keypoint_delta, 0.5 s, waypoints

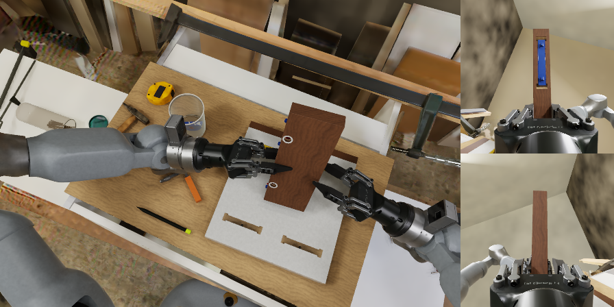R 171 616 203, -86 -30 41, 30 34 89, 49. L 111 614 226, 94 -28 -20, -29 -34 -89, 28. Camera 1161, 0 93 37, 100 0 0

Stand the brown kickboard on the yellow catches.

R483495507499498495502501503 L500499500508509525491490475
